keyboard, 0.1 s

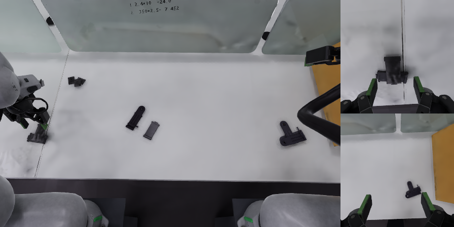R 369 445 347, 0 88 48, 100 1 -2, 90. L -517 798 330, -3 97 -23, 100 1 -5, 70. Camera 849, -1 90 43, 100 1 0

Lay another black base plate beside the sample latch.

-
